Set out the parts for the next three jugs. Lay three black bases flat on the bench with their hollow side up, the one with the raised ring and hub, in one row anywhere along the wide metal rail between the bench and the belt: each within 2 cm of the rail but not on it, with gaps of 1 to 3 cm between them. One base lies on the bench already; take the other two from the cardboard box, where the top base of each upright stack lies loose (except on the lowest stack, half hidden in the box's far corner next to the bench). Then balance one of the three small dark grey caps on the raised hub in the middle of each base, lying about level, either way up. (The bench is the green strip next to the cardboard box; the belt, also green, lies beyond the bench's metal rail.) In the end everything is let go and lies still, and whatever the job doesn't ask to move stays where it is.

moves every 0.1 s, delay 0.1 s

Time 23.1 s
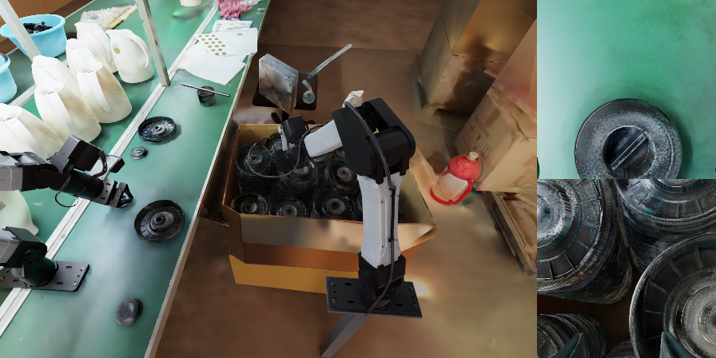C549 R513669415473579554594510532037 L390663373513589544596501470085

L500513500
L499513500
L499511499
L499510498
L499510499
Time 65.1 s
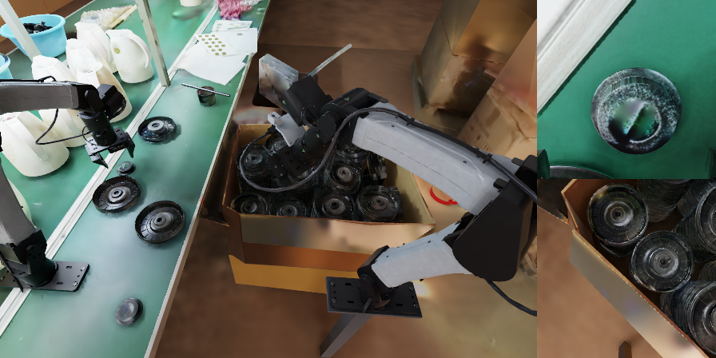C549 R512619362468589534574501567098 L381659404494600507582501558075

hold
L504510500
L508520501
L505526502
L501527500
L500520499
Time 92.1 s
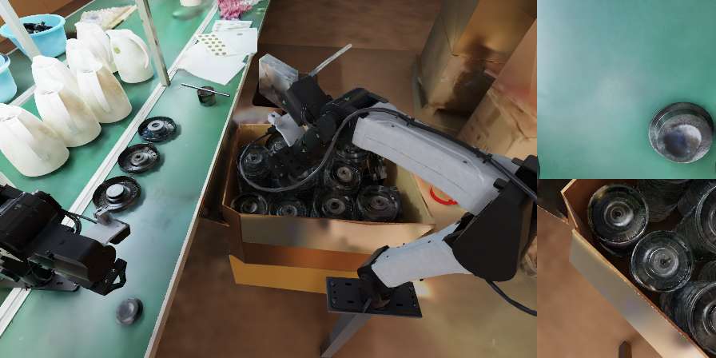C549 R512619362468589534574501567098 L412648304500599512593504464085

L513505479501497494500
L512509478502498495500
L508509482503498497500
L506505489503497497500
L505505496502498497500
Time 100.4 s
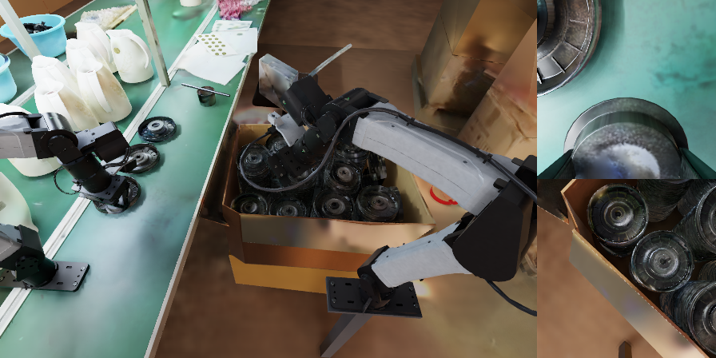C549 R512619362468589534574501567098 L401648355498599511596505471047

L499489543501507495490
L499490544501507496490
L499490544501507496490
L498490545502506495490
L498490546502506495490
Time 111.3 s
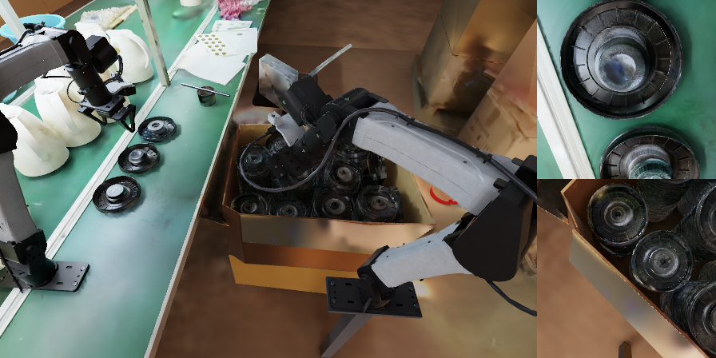C549 R512619362468589534574501567098 L389629411503599509594500465098

hold
hold
hold
hold
hold
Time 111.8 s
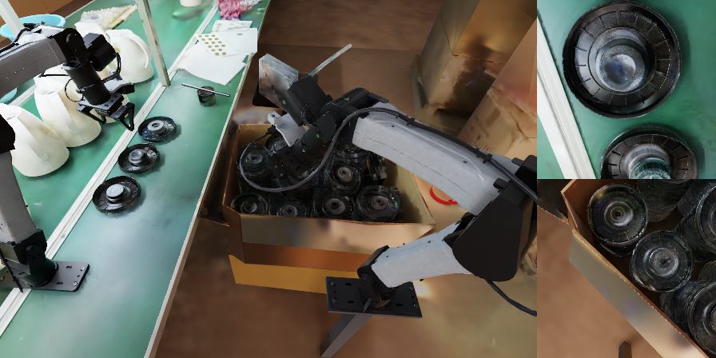C549 R512619362468589534574501567098 L389629410504599510594500465098

hold
hold
hold
hold
hold
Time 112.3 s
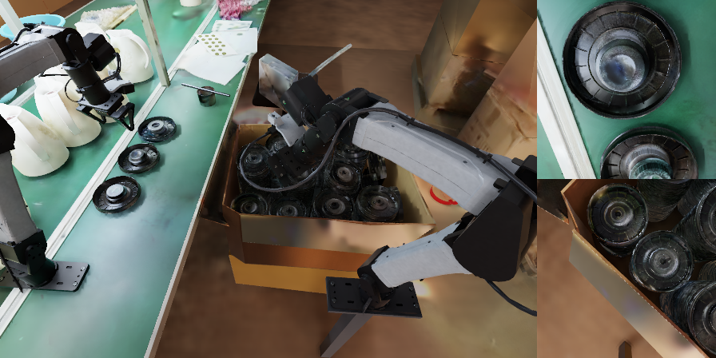C549 R512619362468589534574501567098 L389628411504599511594500465098

hold
hold
hold
hold
hold
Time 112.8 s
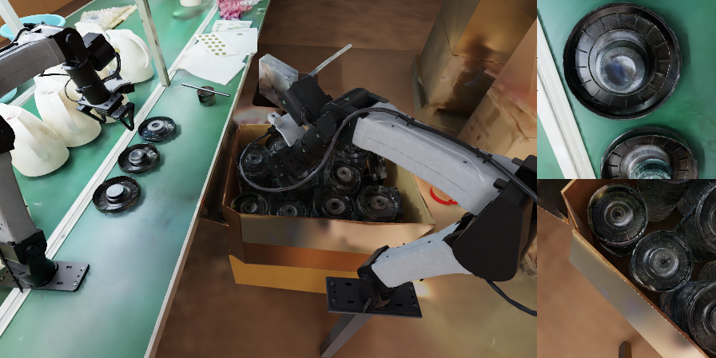C549 R512619362468589534574501567098 L389628411504599511594500465098

done
